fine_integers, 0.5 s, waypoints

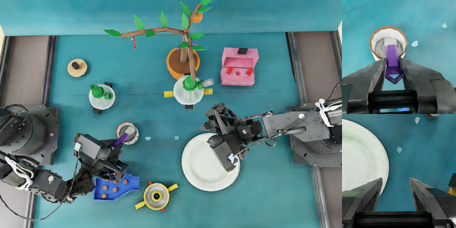R -14 -93 104, 4 59 -81, 76 50 41, 39. L -33 166 82, 65 -42 -63, -50 -86 6, 17. Camera -138 11 796, 26 0 -97, -1 -100 0
-1397,-9281,10420,-11841,-25187,-8498,3916,-3349,16552,8159,25275,-6493,11829,1748

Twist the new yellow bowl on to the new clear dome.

-11863,-3716,5420,-11754,-20294,-6831,3876,-3366,16555,8166,25327,-6547,11855,0
